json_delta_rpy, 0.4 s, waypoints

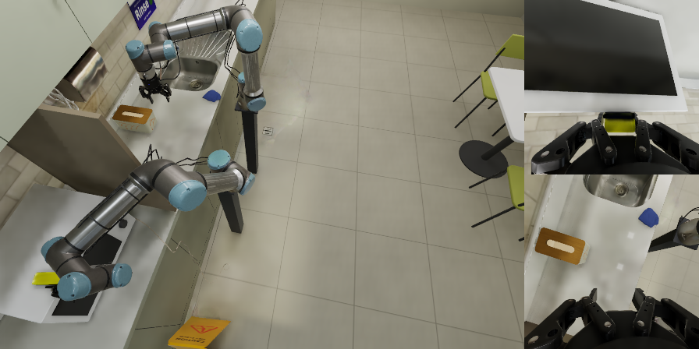R 373 73 309, -1 -1 -100, -95 -32 1, 79. L 416 968 300, 94 20 -29, -20 98 0, 58. Camera -353 928 1293, 10 -47 -87, -98 -21 0

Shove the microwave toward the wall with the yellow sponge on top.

{"right": {"position": {"x": -0.4, "y": 0.0, "z": -0.3}, "rotation": {"roll": 0.2, "pitch": -0.1, "yaw": 0.0}}, "left": {"position": {"x": -0.5, "y": -0.1, "z": -1.3}, "rotation": {"roll": 0.3, "pitch": -0.4, "yaw": 0.0}, "grip": 0.75}}
